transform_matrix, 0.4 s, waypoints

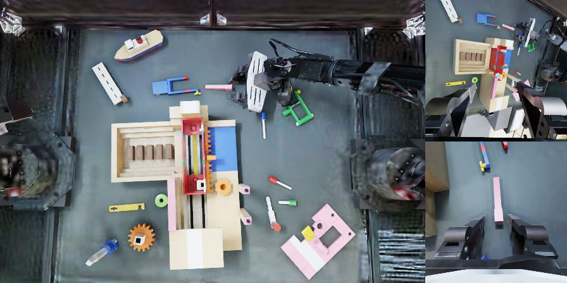R 233 -57 16, 5 53 -85, 99 -13 -2, 35. L 59 255 393, 12 -49 -86, 19 -84 50, 61. Camera 0 1 699, 12 0 -99, 1 -100 0
right matrix: 0.117 0.992 0.053 0.233 0.837 -0.127 0.532 -0.057 0.534 -0.018 -0.845 0.016; gripper: 0.035
left matrix: 0.975 0.188 0.118 0.059 0.222 -0.843 -0.490 0.255 0.008 0.504 -0.864 0.393; gripper: 0.061

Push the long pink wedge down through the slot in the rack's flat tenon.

right matrix: 0.111 0.992 0.061 0.238 0.830 -0.126 0.543 -0.047 0.546 -0.010 -0.838 0.008; gripper: 0.036
left matrix: 0.975 0.190 0.118 0.059 0.224 -0.843 -0.490 0.255 0.007 0.504 -0.864 0.393
